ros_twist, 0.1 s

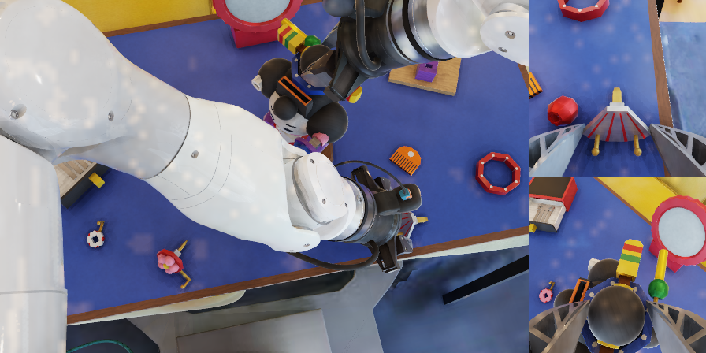R 427 -92 439, 36 44 -82, 78 -63 0, 45. L 264 -201 226, 4 -62 -79, -100 -7 1, 53. Camera 78 31 1036, 34 -5 -94, -15 -99 0

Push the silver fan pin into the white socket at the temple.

right_twist: {linear: {x: 0.000, y: 0.000, z: 0.000}, angular: {x: 0.00, y: 0.00, z: 0.00}}
right_gripper: {position: 0.000}
left_twist: {linear: {x: 0.000, y: 0.000, z: 0.000}, angular: {x: -0.02, y: -0.01, z: 0.01}}
left_gripper: {position: 0.012}
